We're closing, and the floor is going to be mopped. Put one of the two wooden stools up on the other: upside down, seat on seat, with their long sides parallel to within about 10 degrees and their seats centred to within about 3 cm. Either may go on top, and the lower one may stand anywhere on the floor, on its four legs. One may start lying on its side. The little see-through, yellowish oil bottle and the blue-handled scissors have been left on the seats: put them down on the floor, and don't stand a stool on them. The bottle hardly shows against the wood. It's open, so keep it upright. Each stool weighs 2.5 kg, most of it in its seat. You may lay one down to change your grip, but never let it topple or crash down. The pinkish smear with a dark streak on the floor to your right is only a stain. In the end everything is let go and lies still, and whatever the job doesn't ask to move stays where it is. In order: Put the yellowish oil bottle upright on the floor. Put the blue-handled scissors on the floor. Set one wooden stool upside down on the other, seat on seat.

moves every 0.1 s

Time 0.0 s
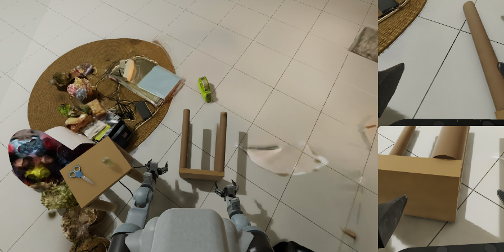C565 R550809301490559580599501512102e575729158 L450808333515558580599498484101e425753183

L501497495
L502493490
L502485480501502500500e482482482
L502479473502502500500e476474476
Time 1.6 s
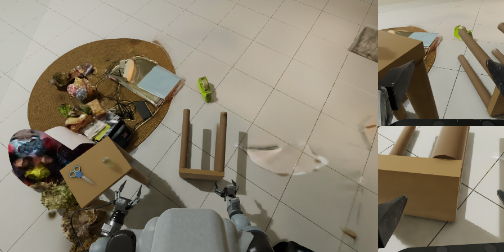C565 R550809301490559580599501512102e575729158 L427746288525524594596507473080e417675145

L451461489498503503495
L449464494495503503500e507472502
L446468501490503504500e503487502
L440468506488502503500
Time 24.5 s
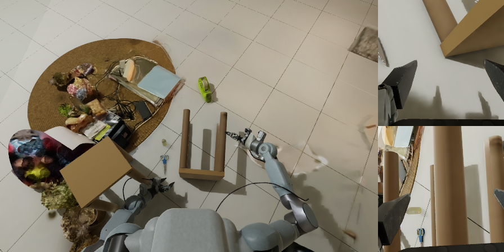C565 R562800374445560558572570495096e617734243 L466838305561559554579456458076e390740198

R490513510
R483519514
R482522517e491499525
R483521517e493495527
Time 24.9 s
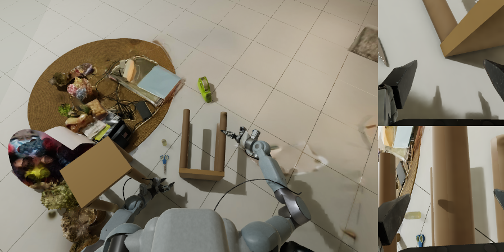C565 R556806380445559558571571495096e613736250 L466838305561559554579456458076e390740198

R486521515
R488516512
R490512510
R497506506499500499460e499495511
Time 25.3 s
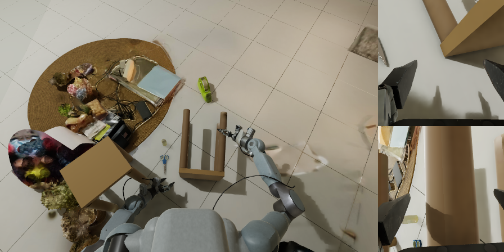C565 R551813385445560558571570495091e609737257 L466838305561559554579456458076e390740198

R499502502499500499460e503493507
R502501500500500499460
R501501499500500500460
R500501499500500500460
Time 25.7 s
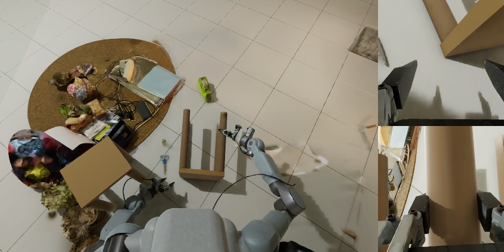C565 R551813386445560558571570495043e609735259 L466838305561559554579456458076e390740198

R500501499500500500460
R501502499500500500460
R501502499500500500460
R501502499500500500460
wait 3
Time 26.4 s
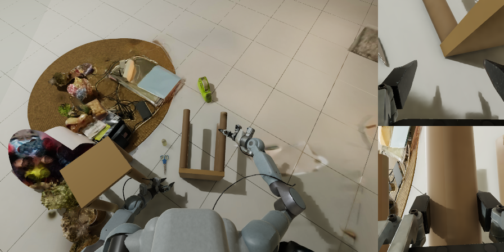C565 R551813386445560558571570495043e609735258 L466838305561559554579456458076e390740198

hold
R500495495502500499490
R500488490504500499490
R498478484507500499490
R493468482511499501490e524485475
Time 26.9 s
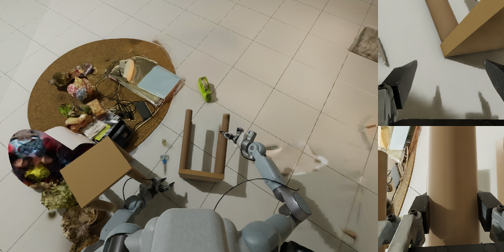C565 R554810381448558562573568498043e615733251 L466838305561559554579456458076e390740198

R488457475515498502490e527481468
R488452469517498501490
R487450463517498501490
R487452460518497501490
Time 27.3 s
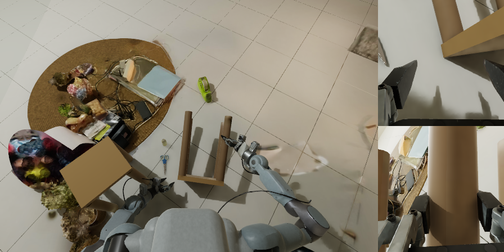C565 R553796368449544573575565513044e625725236 L466838305561559554579456458076e390740198

R487455458518497501490
R488459456517498501490
R488463454517498501490e512477469
R489467454516498501490e509480472
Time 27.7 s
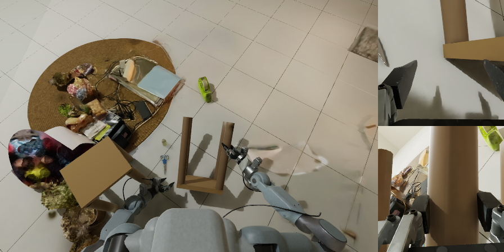C565 R551782351448526581576559529043e631715224 L466838305561559554579456458076e390740198

R490474459514499501490
R491480464512499501490
R492484471509498501490
R491486475507498501490
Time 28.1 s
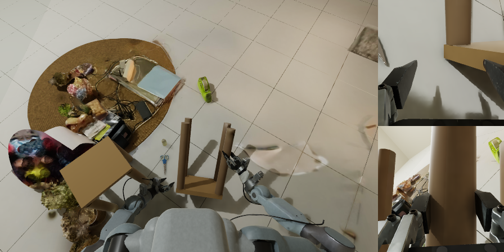C565 R550777338449515585576553537043e633710218 L466838305561559554579456458076e390740198

R491489486505498501490
R491493494
R494493499
R495493500
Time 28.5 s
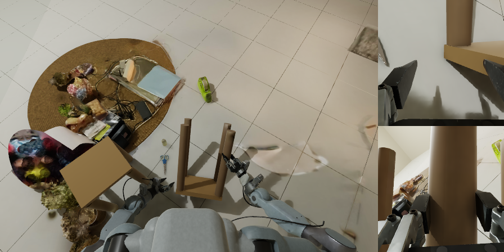C565 R549776335448513584576552539043e633709217 L466838305561559554579456458076e390740198

R495493500
R495493500
R496494500
R497495501
R497495501
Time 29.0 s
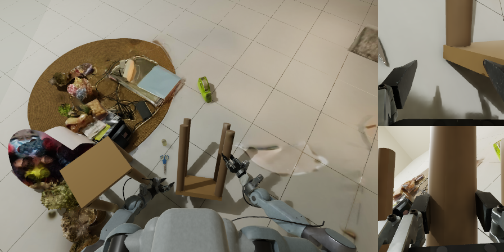C565 R548776335447513584576552540043e633709217 L466838305561559554579456458076e390740198

R498496501
R499496501
R500497502
R500498502
R500498502
R501498501
R501499501
hold
L505498507499501500500
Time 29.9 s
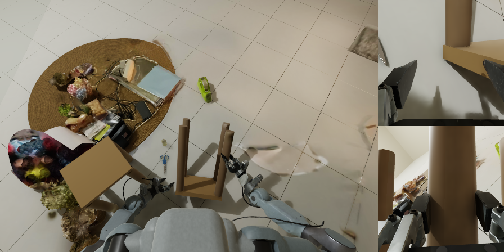C565 R548775335447512584575553540043e633709217 L466839304561559553579456458076e391741198

L511496514497501500500
L522493528497502500500
L530493535497503500500
L530499535498502500508
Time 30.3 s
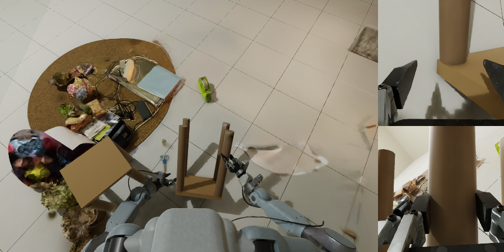C565 R548775335447512584575553540043e633709217 L475838314562562548579454459077e395747206

L526508529499501500508
L525518521500500500507
L523521519
L522522516
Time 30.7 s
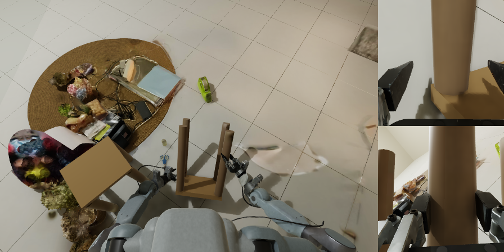C565 R548775335447512584575553540043e633709217 L485844322562563548579454459084e403755214

L520520516
L516515512
L512511509
L506505506500501500460
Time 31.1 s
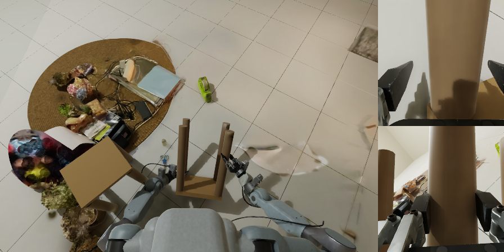C565 R548775335447512584575553540043e633709217 L491850326562563548579454459080e409759219

L502501503500501500460
L500499502500500500460
L500500500500500500460
L499501501500500500460
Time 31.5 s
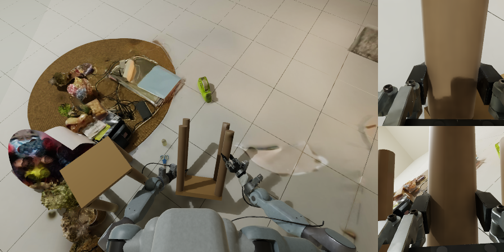C565 R548775335447512584575553540043e633709217 L492850327562562547578453458044e409759220

L498501501500500500460
L498501501500500501460
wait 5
R500492501 L498493501
R499485501 L498486502
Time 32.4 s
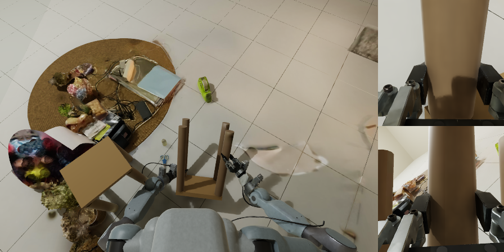C565 R547774335447512584575552540043e633707217 L491849326561564547579454459044e409758220

R498476503 L498476504502499499490
R498471505502499501490 L499468507503498498490
R497461507503498501490e505481500 L499455510504497498490
R495453509504498501490e506477501 L497447513505497498490
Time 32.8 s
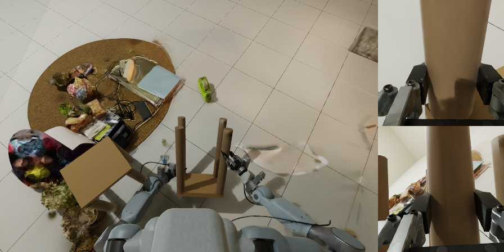C565 R546764336445511583574552543043e635701218 L490841327560564549580455460044e406757216

R492446510504497501490 L494440516506497498490
R490444510504497501490 L492438516506496499490
R487443510505496500490 L491438515506495499490
R486443510505496500490 L489438515506495499490
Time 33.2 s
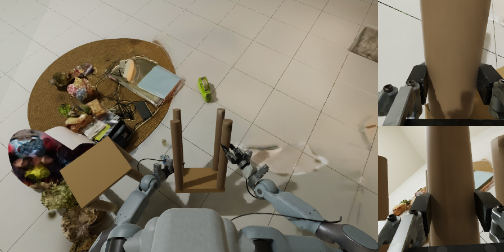C565 R542741340440506580571549550043e638688222 L486818332556561556583458463044e401753211

R484444508505495501490 L487439515507496499490e482487495
R484444508505495501490 L486438515507495499490e479486498
R483444508506495501490 L486438514507495499490
R482444508506496500490 L486439513507495499490
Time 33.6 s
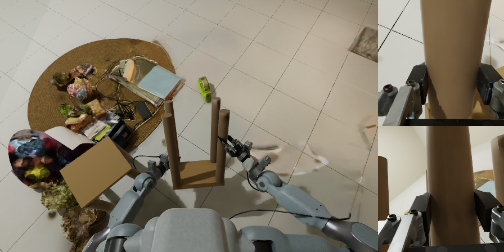C565 R536720343435501576567546558043e638680224 L479798337552557564585460466044e395749209

R481446506505496500490 L483439512507496499490e481485498
R480446506505495501490 L482439511507496499490e476481501
R479446506506495501490 L480439511508495499490
R479446506506496501490 L481440510508495499490
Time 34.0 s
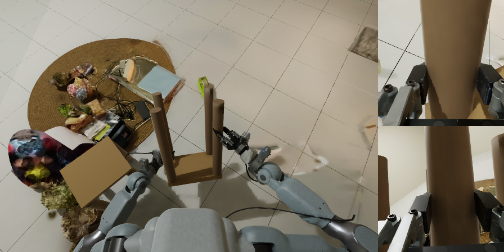C565 R527700345429496571563542565043e638685225 L471779340547553571588463469044e388742208

R477447504505496501490e493560505 L479441507507496499490e476476499
R475447503505496501490e489565515 L477441506507496499490e470469501
R473448502506496502490 L474441506508495499490
R470449501506496501490 L474443504508495499490
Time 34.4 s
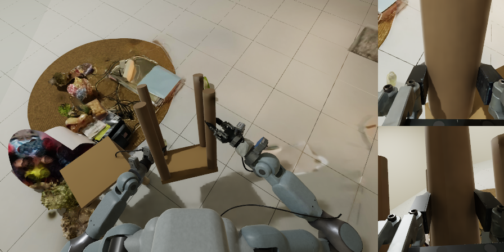C565 R515681345425492565558537572043e634706232 L460760342542548577589464473044e380733207

R468454500505496501490 L471447502507496499490e479467488
R466455498505495501490 L469448501507496499490e478462487
R464458497505495501490 L466450499507496500490
R463460496504495501490 L465453497507495499490
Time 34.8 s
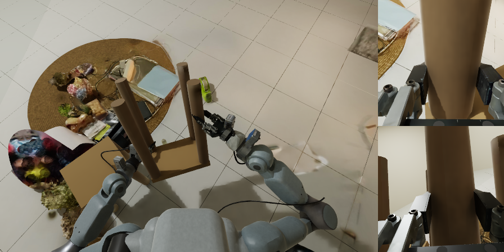C565 R501664344420488559553532578043e625716252 L446743342537543582591466477044e374722200

R461463494504496501490 L463455495507495499490
R459464493504496501490 L462456494507495499490e504483472
R458467492504495501490 L459458494507495500490e503480472
R457469492504495500490 L457459493507495501490
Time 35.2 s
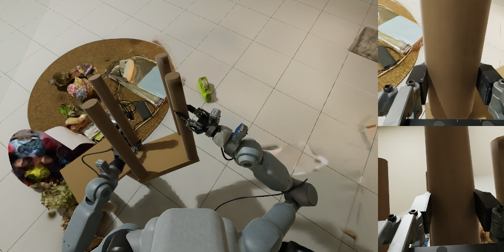C565 R484650341417483553548528583043e614718272 L429730339531538587592467481044e377717189

R455474490504495500490e470485545 L456463491506495500490
R454475490504495500490e471482541 L455464490507495500490e512490474
R454479489504495501490 L453467489507495501490e510484473
R454482488504495501490 L452469488507495501490
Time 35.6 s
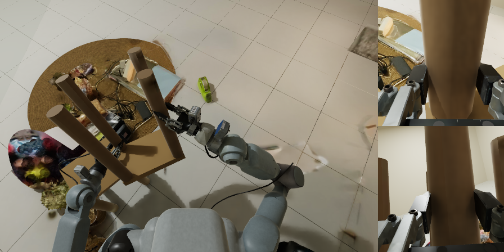C565 R466639336413480546541523588043e601713288 L410719335525532591594469486044e382714178

R455486488504495502490 L452472487507495502490
R455488487504495502490 L451473486507495502490e512486478
R456493486504495502490e467494521 L451476484507494502490e511480477
R456496485504494503490e468496517 L451479483507494503490
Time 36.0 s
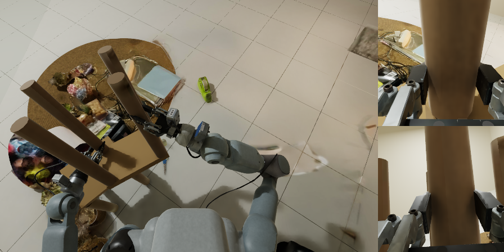C565 R451635330411475538534518592043e589711298 L393713330518528594595472490044e387710170

R457502485504494503490 L450483482508494504490
R458505484505494504490 L449485481508493504490
R461510482505493505490 L451488480508493505490e515494485
R463515482505493505490 L450490479509493506490e514496487
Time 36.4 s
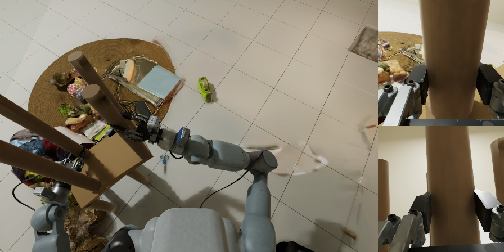C565 R433635321410465525523511597043e576714302 L370710322506519598598479498044e394710163

R464522482505493505490 L450495477509493507490
R465525481506493506490 L451497477509493507490
R468530483505493506490 L455500477509493507490
R470532483505493506490e482512497 L457501478509493507490
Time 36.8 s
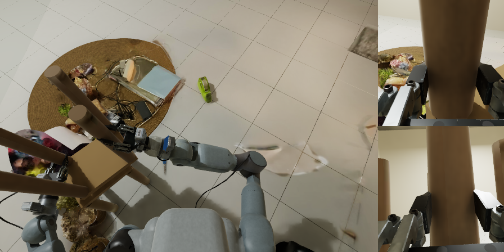C565 R420644312411455511512502599043e568720301 L350713313494509599599489507044e400712160

R475531486504495506490e486508498 L465501481508494506490
R479529488503496505490 L472500484508495506490e511517502
R485523493502497503490 L481497488507497505490e509516503
R489518496501498502490 L487495492506498503490
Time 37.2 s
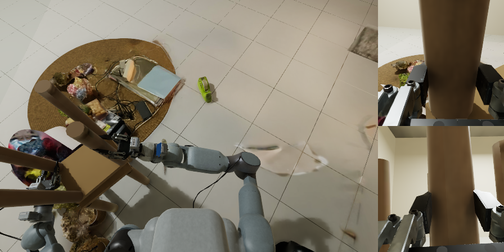C565 R413653307414448502505496600043e564722301 L339717307487503599599494513044e403717160

R493514498 L493493496505499503490
R494513499500499501490e499496503 L495493497504499503490
R495509500e500493504 L498491498504499502490
R496505500 L501488500504500501490
